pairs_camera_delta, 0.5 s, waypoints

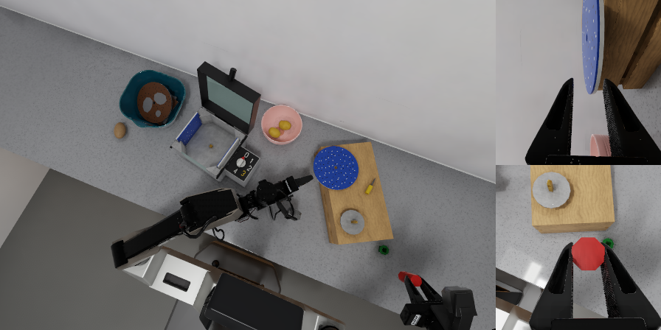R 385 269 579, -3 -52 85, 100 -5 0, 24. L 196 46 813, 92 -35 17, -8 27 96, 27. Camera 907, 0 -24 -97

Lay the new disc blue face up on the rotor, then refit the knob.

R: position x=+0 y=+0 z=+0 rotation rx=-0.4 ry=-0.2 rz=+0.7 grip=-7 | L: position x=+39 y=-12 z=+16 rotation rx=+1.8 ry=+4.4 rz=-1.3 grip=+1
